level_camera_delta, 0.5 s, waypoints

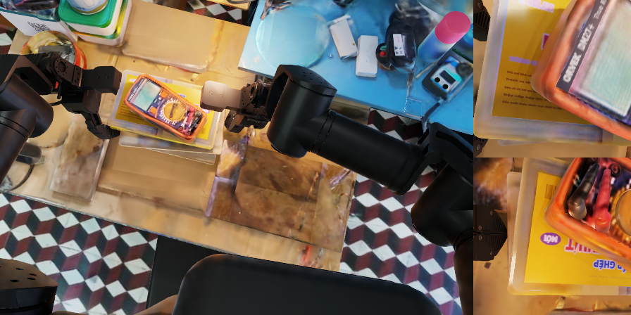R -13 861 245, -33 94 4, 10 -1 99, 0. L -292 876 271, 28 96 -3, -8 -1 -100, 92. Camera 921, 0 98 18, 100 0 0

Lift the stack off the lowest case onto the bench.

R473482490501497506500 L511490493501502497499
